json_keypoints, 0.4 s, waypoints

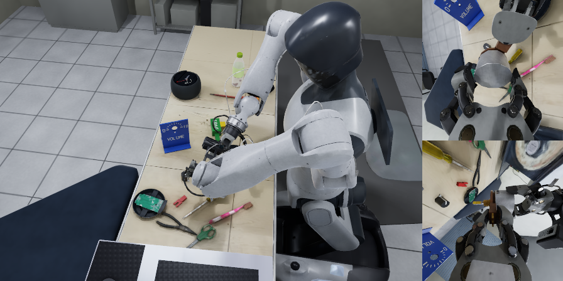R 377 156 204, 41 80 -44, -24 56 79, 15. L 407 223 213, 23 -58 -78, -94 8 -34, 78. Camera 291 835 1122, 9 -64 -76, -99 -15 1
{"right": {"points": [328.5, 60.3, 256.8, 381.3, 146.6, 190.0, 372.9, 166.2, 217.9]}, "left": {"points": [379.5, 292.7, 306.8, 361.0, 226.3, 196.9, 453.4, 218.8, 230.0]}}

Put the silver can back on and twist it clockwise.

{"right": {"points": [328.6, 60.5, 257.3, 379.6, 151.3, 196.8, 374.8, 162.4, 212.7]}, "left": {"points": [380.8, 289.3, 301.9, 381.4, 220.4, 199.5, 435.9, 217.6, 217.9]}}
